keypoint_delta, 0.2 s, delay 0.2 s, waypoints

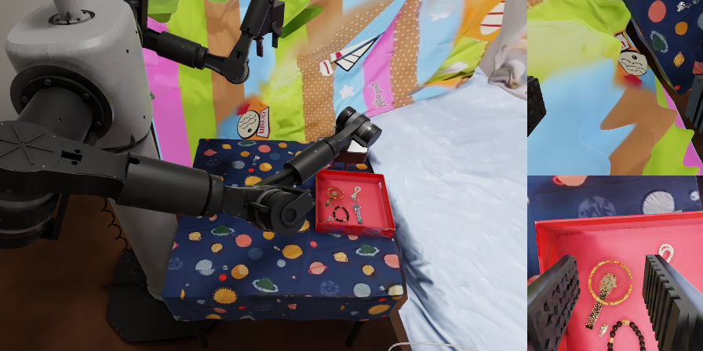R 251 740 802, 15 92 36, 98 -8 -19, 35. L 15 507 1169, 0 100 2, -61 2 -79, 80. Camera 866, 0 70 71, 100 0 0

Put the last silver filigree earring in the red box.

R487486509494493512485501511 L500500500
